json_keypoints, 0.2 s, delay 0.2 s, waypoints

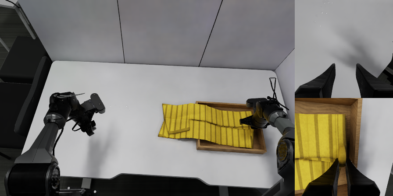R 353 -399 58, 11 -23 -97, 1 -97 23, 11. L 274 294 148, 9 -14 -99, -82 -57 1, 38. Camera -50 50 960, 49 3 -87, 7 -100 0
{"right": {"points": [340.5, -371.9, 174.0, 353.2, -383.8, 54.3, 353.5, -414.1, 61.4]}, "left": {"points": [263.7, 310.2, 265.9, 250.4, 277.3, 147.7, 298.0, 309.9, 147.3]}}

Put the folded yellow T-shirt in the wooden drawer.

{"right": {"points": [339.0, -372.3, 164.5, 351.1, -378.3, 43.2, 351.3, -421.6, 53.6]}, "left": {"points": [263.9, 310.6, 265.8, 250.2, 277.1, 147.7, 298.5, 310.2, 147.2]}}
